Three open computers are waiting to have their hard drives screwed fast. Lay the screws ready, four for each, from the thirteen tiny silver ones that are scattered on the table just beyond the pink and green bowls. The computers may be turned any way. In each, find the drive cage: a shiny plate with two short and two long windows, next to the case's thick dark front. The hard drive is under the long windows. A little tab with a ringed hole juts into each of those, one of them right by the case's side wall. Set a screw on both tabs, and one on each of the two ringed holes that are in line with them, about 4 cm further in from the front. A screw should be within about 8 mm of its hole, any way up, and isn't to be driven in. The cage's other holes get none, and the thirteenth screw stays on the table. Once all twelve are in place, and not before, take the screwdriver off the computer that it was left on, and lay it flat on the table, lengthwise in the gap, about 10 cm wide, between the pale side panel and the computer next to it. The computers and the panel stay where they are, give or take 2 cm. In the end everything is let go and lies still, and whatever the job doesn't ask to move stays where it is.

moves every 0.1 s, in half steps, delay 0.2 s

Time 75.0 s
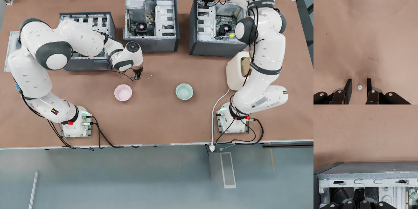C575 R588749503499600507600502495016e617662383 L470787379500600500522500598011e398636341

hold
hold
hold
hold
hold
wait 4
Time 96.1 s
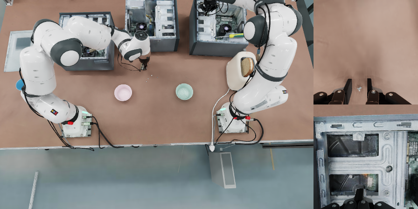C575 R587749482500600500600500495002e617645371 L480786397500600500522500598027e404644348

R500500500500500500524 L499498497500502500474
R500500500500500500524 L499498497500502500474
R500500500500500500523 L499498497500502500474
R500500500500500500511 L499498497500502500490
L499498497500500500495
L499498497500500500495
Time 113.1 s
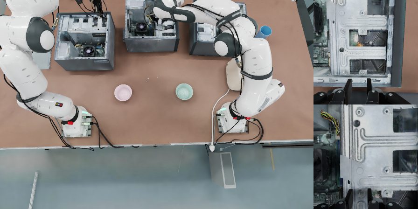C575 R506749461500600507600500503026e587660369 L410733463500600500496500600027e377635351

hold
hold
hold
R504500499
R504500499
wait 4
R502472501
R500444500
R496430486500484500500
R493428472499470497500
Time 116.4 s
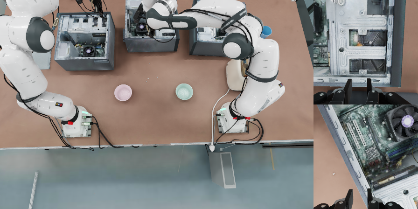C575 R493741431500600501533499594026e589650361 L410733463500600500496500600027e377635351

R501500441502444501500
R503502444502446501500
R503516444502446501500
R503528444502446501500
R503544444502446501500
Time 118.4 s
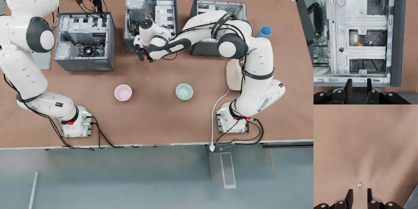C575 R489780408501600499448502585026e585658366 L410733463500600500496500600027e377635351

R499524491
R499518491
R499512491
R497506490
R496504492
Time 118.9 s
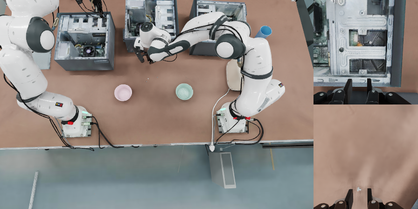C575 R489784408501600499447502585026e584660366 L410733463500600500496500600027e377635351

R496502492
R496506492
R499512491
R501514490
R503516492
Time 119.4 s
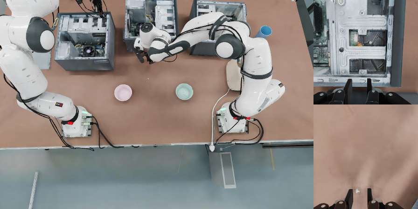C575 R488784408500600500447500585026e584660366 L410733463500600500496500600027e377635351

R505512493
R504508495
R504504495
R504502495
R502500494
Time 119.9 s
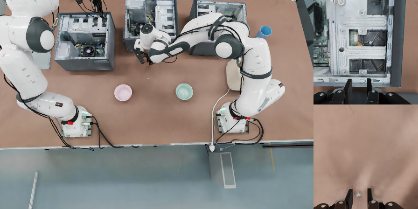C575 R488786407500600499446500584026e583661367 L410733463500600500496500600027e377635351

R502500494
R504500495
R504500495
R503498497
R503496497
R505496498
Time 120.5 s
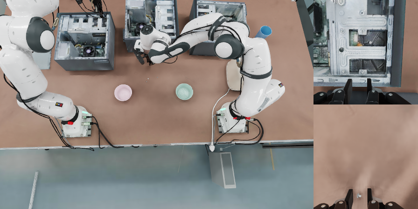C575 R488787407500600500447500585026e583661367 L410733463500600500496500600027e377635351

R505496498
R505496498
R504496499
R504496499
R502496501
R502496501
R501496503
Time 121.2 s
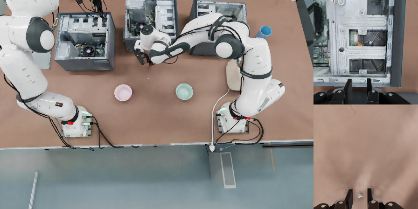C575 R488787406500600500447500585026e583661367 L410733463500600500496500600027e377635351

R501496503
hold
hold
hold
hold
hold
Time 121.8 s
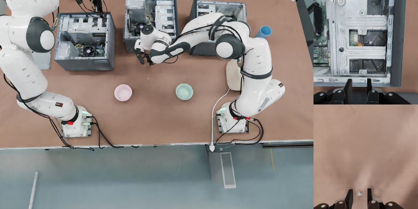C575 R488786407500600500447500585026e584660367 L410733463500600500496500600027e377635351

R499500497500500500474
R498500499500500500474
R498500499500500500475
R498500499500500500491
R498500499500500500494
R498500499500500500494
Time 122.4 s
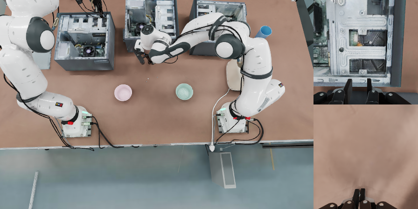C575 R488786407500600500447500585007e584660366 L410733463500600500496500600027e377635351

R498500499500500500494
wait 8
R500472500
R500442500
R500396500
R504360499
R511344504496510499494
R518344510494520500494
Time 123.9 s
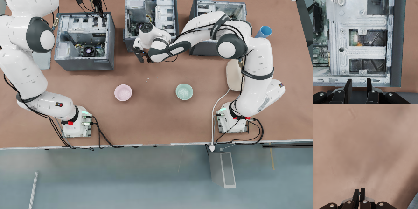C575 R487776407500600502446498584007e586656364 L410733463500600500496500600027e377635351

R524372523494532500494
R524400534493544502494
R522424539493550502494
R521434543492554504494
R520444547492554504494
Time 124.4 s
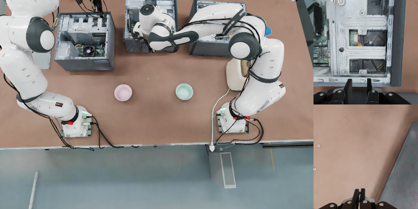C575 R492751412501600503464497593007e591645358 L410733463500600500496500600027e377635351

R519446549494556504494
R518458546494556504494
R518470546494556504494
R518482546492554504494
R518488546492554504494
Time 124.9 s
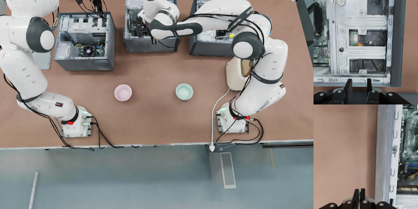C575 R496743420501600503496497600007e594643358 L410733463500600500496500600027e377635351

R516492546492554504494
R513492547494556504494
R511494546494556504494
R511496548494554504494
R509496548494554504494
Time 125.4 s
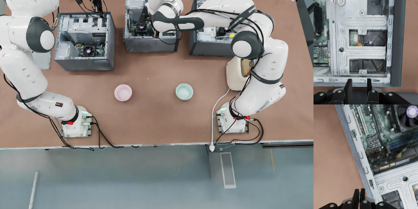C575 R503740430502600503534496594007e595643359 L410733463500600500496500600027e377635351

R506498549494554504494
R504500550494554506494
R501502551494554506494
R501504551492554506494
R501506553492554504494
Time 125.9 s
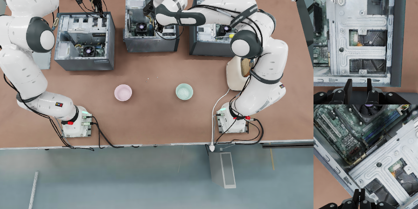C575 R509739439502600503565496576007e595644360 L410733463500600500496500600027e377635351

R501506553494554504494
R498506554494554506494
R499506552494554506494
R501504553494554506494
R500504555496554505494
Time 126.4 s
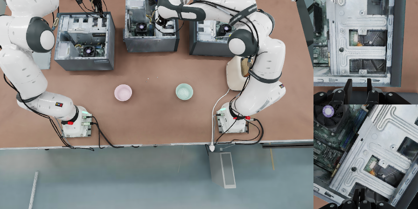C575 R513738448502600502587497549007e595647363 L410733463500600500496500600027e377635351

R500504555496554505494
R498512554496554505494
R498520554496552505494
R492536542496538505494
R486544529496524505494
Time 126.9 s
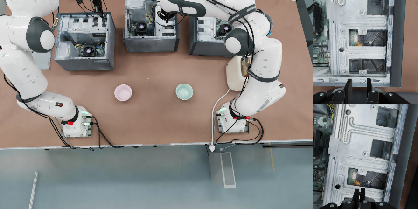C575 R518737456503600502598497518007e594649365 L410733463500600500496500600027e377635351

R480548516496512505494
R474542514495506507494
R474534514497504508494
R476530515497504508494
R478524516500502506494
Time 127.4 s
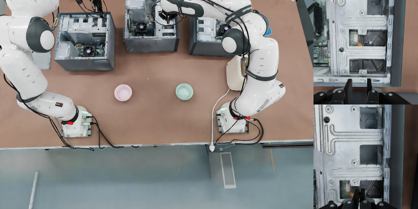C575 R520744459503600500600497505007e593653368 L410733463500600500496500600027e377635351

R476518513500502506494
R476514513500502506494
R479512512498502506494
R479512512498500506494
R479514512498500506494
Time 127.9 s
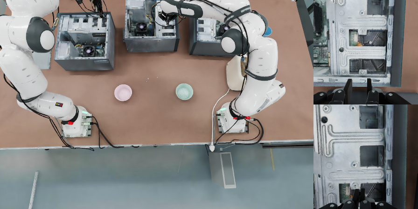C575 R519746460503600500600497503007e593654369 L410733463500600500496500600027e377635351

R481518512
R486520510
R491518507
R494510504
R497502503
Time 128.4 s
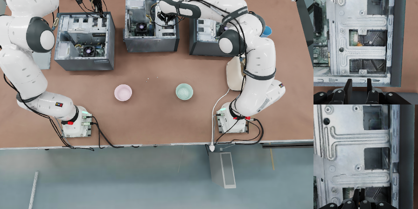C575 R517749461501600500600499502007e591656369 L410733463500600500496500600027e377635351

hold
R499496502
hold
hold
hold
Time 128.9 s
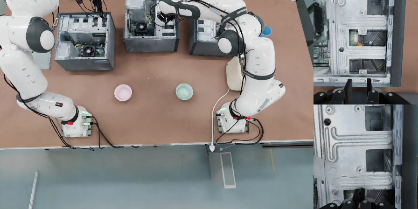C575 R517749461501600500600499503007e591657370 L410733463500600500496500600027e377635351

hold
hold
R501500498500500500520
R501500498500500500520
R501500498500500500520
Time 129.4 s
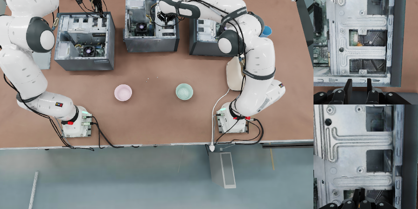C575 R517749461500600500600500503007e591657370 L410733463500600500496500600027e377635351

R501500498500500500508
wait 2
R501472498
R499444496
R496432469
R496428439
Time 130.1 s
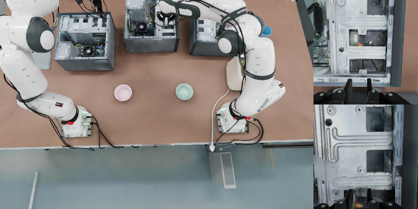C575 R516748462500600500600500503026e591656369 L410733463500600500496500600027e377635351

R499446441
R502470420
R505490406
R506502392497504497500
R502504384
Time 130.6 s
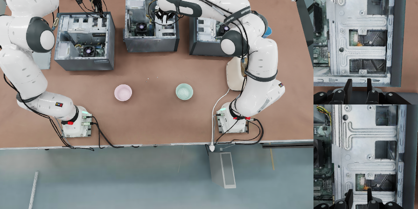C575 R513739456499600501600501505026e592652365 L410733463500600500496500600027e377635351

R503502382
R503500380
R504500383
R506502384
R507512388
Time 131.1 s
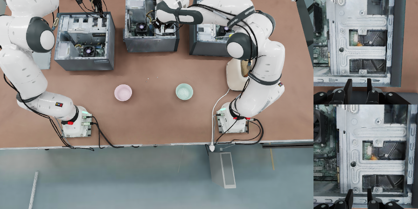C575 R509742437500600499600500506026e593643357 L410733463500600500496500600027e377635351

R508522391
R508536397
R508546403
R507550407
R508552410
